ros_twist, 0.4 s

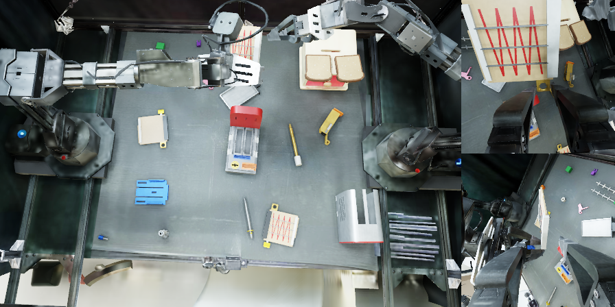R 180 -77 352, 11 85 -52, 47 -50 -73, 40. L 127 -22 284, 47 -48 -74, -31 -88 37, 18. Camera -277 1 1035, 26 2 -97, 4 -100 -1

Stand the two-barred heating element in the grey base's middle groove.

right_twist: {linear: {x: 0.000, y: 0.000, z: 0.000}, angular: {x: 0.00, y: 0.00, z: 0.00}}
right_gripper: {position: 0.039}
left_twist: {linear: {x: 0.001, y: 0.000, z: -0.001}, angular: {x: 0.00, y: 0.00, z: 0.00}}
left_gripper: {position: 0.000}
